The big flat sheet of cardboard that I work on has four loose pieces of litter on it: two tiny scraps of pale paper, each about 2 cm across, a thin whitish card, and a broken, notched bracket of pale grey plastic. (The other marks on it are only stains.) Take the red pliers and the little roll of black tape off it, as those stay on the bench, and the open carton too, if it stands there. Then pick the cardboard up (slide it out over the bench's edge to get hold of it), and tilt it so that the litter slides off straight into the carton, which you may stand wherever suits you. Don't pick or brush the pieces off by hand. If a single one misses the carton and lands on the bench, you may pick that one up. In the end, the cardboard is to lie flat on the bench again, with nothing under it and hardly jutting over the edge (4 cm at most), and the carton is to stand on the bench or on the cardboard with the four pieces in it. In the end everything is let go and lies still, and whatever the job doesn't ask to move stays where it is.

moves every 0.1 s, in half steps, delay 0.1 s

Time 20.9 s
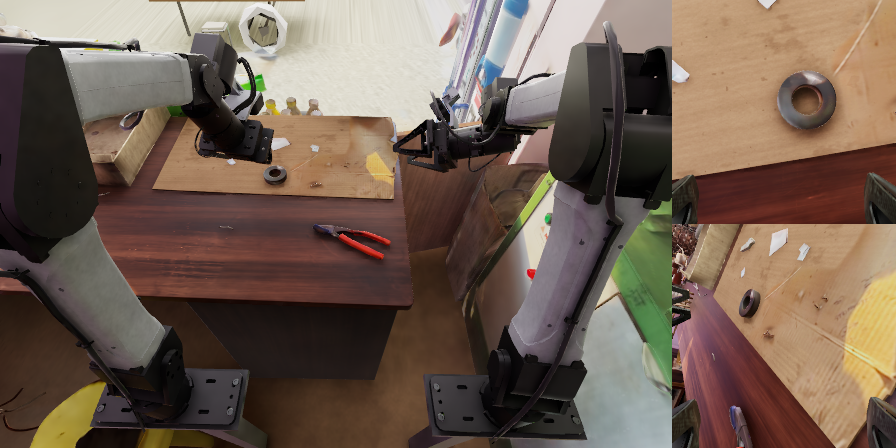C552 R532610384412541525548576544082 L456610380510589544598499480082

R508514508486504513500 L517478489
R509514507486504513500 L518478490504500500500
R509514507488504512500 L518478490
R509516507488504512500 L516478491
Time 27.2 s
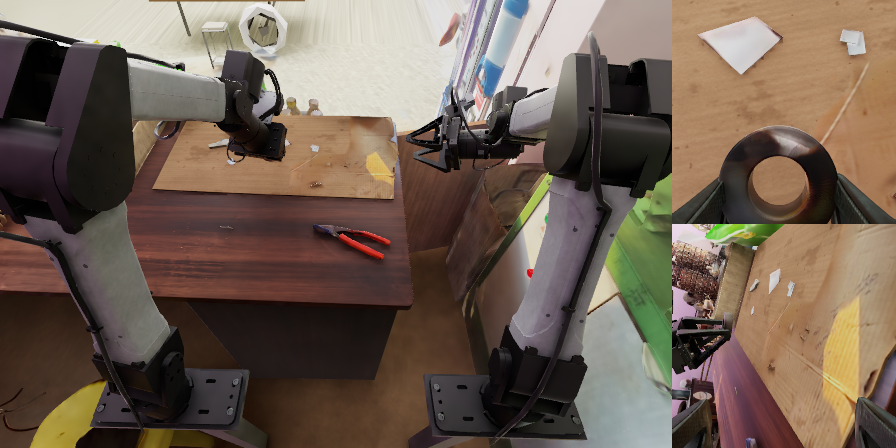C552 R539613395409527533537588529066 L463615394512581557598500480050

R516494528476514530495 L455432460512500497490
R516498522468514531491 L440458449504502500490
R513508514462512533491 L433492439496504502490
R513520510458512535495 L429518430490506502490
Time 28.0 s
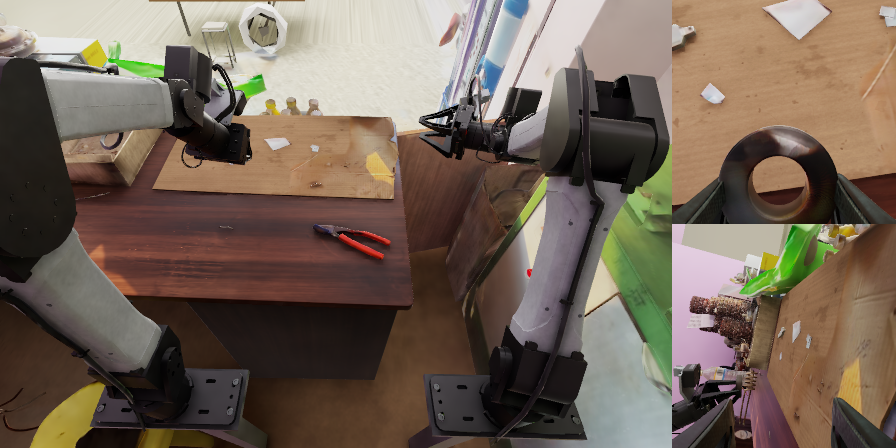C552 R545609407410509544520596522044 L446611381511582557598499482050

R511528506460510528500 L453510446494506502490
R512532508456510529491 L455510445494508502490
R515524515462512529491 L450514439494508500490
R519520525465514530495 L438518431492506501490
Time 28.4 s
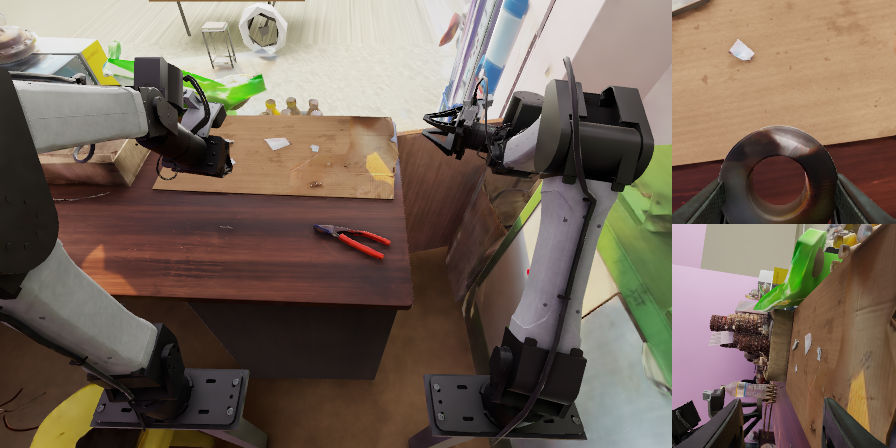C552 R547610409411503546509599512036 L436613374510584553598499483050

R518516523467512525500 L457512444494508500490
R512506519475510517500 L461512445494510500490
R507494512487508510500 L455514441494510500490
R505492511495508504500 L445520432492508501490
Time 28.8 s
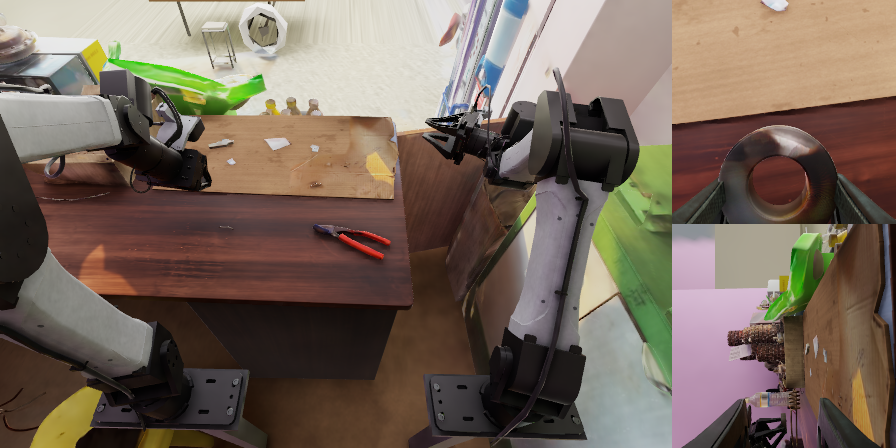C552 R549613411413501548500600499036 L426616367509587548599499483050

R504494509497508503500 L462514446496508500490
R504494509498506501500 L474528454496510500490
R502496506 L480540458497510499490
R502496504 L480546458497508499490
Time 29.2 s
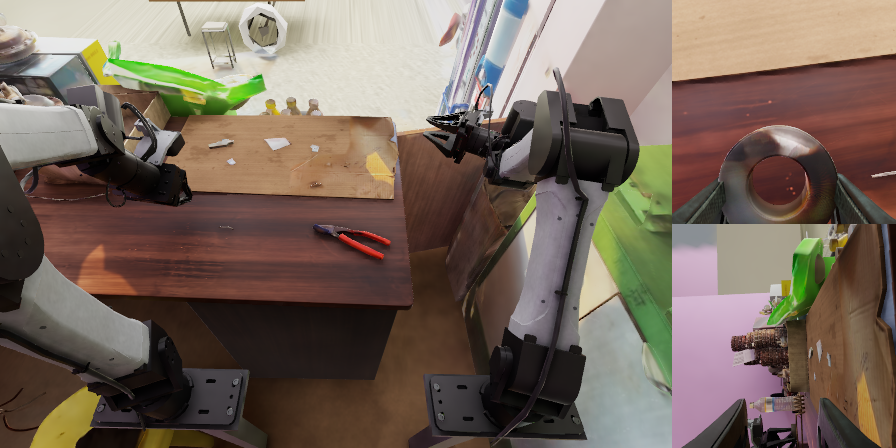C552 R549613412414501550499600497036 L419619361508589546598500482050

R501494502 L488540466497508499490
R500496500 L500540474497508497490
R500496500 L507542480497506497490
R500494500 L509544479496504495490
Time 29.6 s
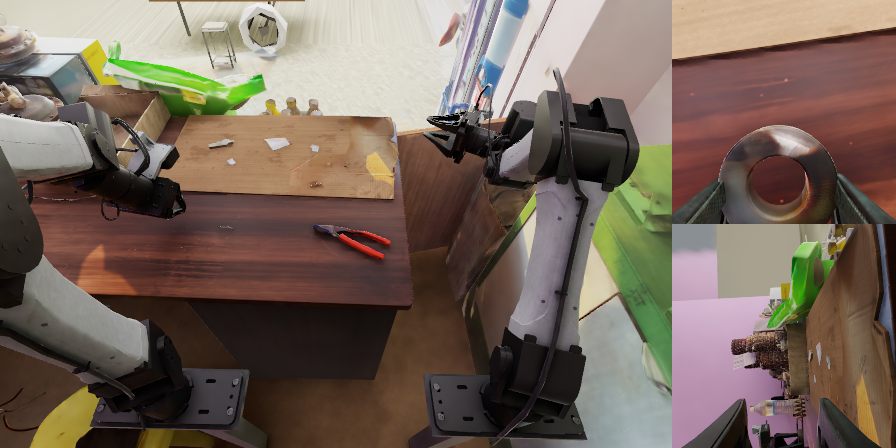C552 R550613412414501551499600496036 L416624359508588546598501481050

R499494498 L509540479496504495490
R499494498 L509536479496504495490
R499494498 L509534479496502495490
R499494498 L509534479496502495490
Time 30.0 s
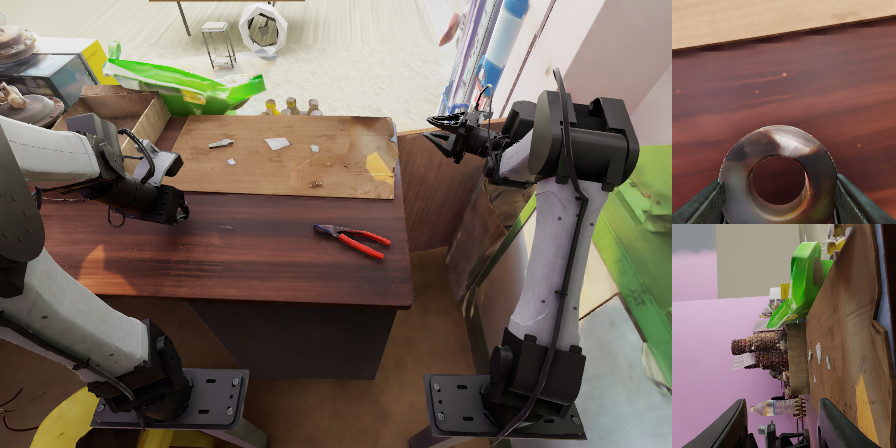C552 R550613412414501551499600496036 L416628359508588546598502480050

R500494500 L509534479496502495490
R499494498 L509530479493502494490
R499494498 L509524479493502494490
R500494500 L507518480496502495490
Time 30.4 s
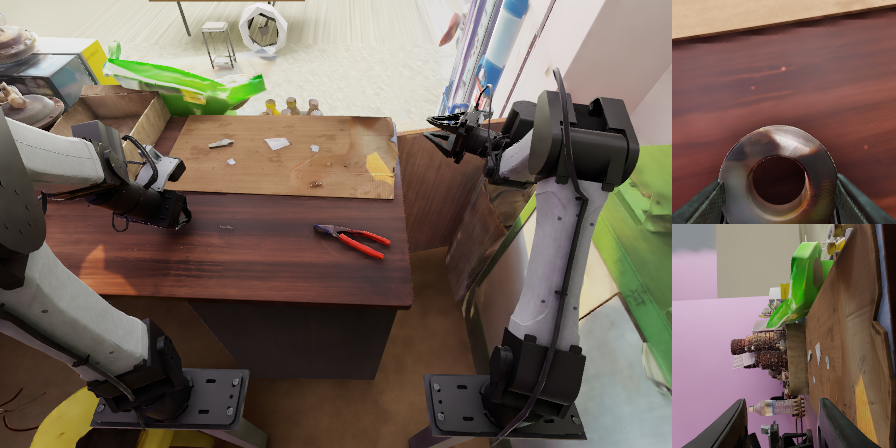C552 R550613412414501551499600497035 L417631359508589545598501480050

R499494498 L507514482
R499494498 L507514482
R499494498 L507514480
R500494500 L505510485
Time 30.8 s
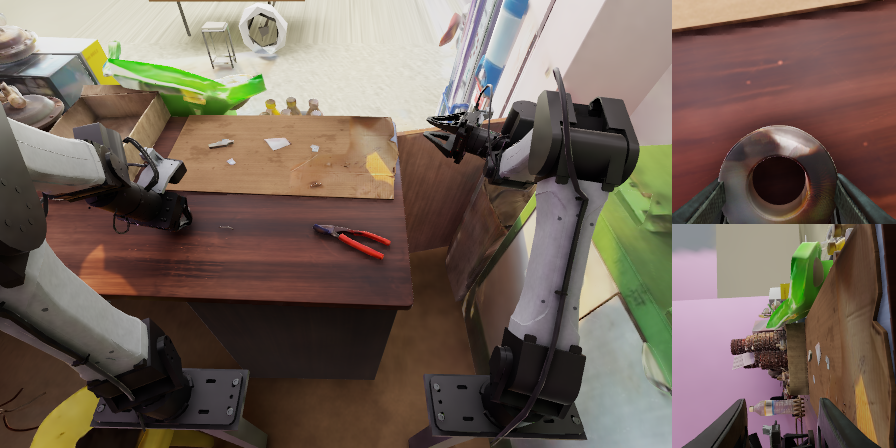C552 R550613412414501551499600497035 L417632357509589544598500480050

R500494500 L503502492
R499494498
R499496498
hold
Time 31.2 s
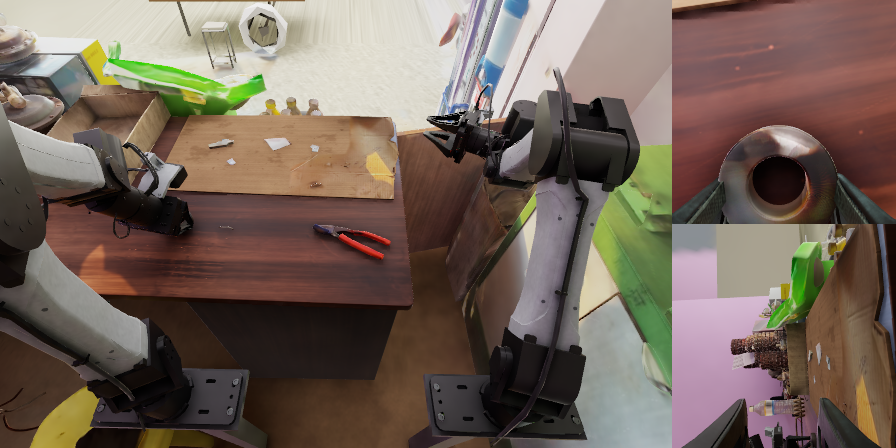C552 R550613412414501551499600497035 L418633356511589544598499479050

hold
hold
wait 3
L500498500500500500539
L500498500500500500539
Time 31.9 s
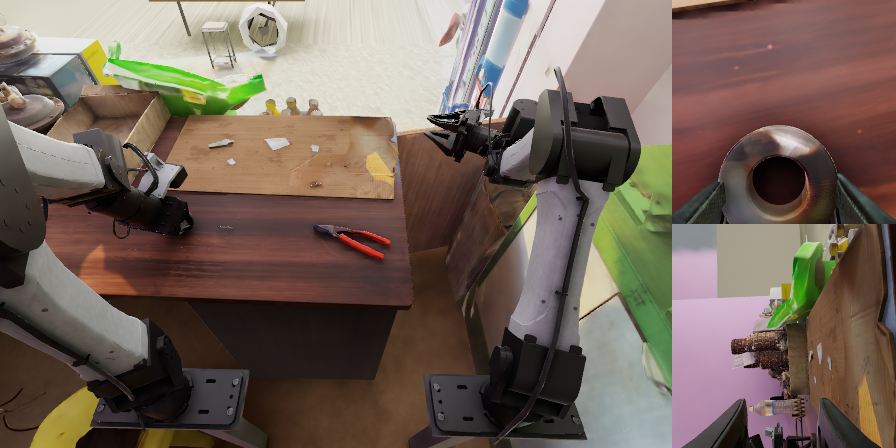C552 R550612412414501551499600497035 L418632356511589544598499479058

L500500500500500500531
hold
hold
hold
